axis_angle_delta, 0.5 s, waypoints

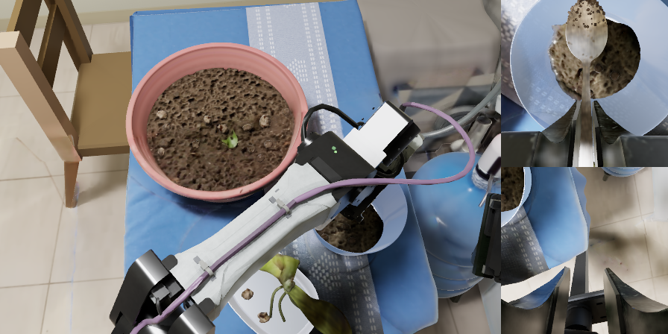R 193 -320 207, 47 -13 -88, -27 -96 0, 31. L 323 -165 122, 30 -34 -89, -77 -64 -2, 10. Camera 53 -2 824, 44 -2 -90, -8 -100 -2

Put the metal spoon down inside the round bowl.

right rotation: -0.30 -0.38 -0.87 0.3; gripper: 3.1
left position: -1.2 0.5 -2.0; rotation: 0.62 0.72 -0.32 6.3; gripper: 0.3
